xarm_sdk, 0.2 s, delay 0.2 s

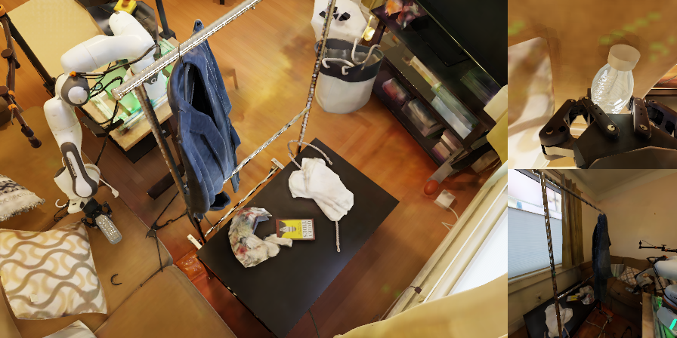R 285 -580 44, 54 -3 -84, 2 100 -2, 60. Camera 1218 -478 1825, -33 31 -89, 69 72 0
arm.set_servo_cartesian([285.4, -580.3, 44.3, -179.0, 32.6, 179.2])
arm.set_gripper_position(571)

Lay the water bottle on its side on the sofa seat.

arm.set_servo_cartesian([298.0, -571.3, 38.2, -179.2, 32.6, 180.3])
arm.set_gripper_position(200)
